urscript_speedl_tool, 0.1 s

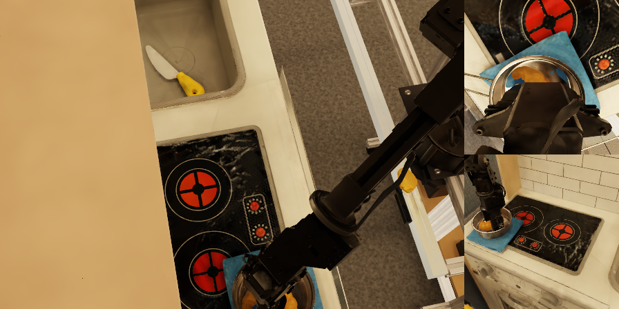R 50 676 119, 0 100 0, 26 0 97, 40. Camera 700, 0 91 41, 100 0 0

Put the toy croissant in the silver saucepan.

speedl(in_tool([0.028, -0.033, -0.075, 0.00, 0.00, 0.00]), a=5)
rq_move(72)
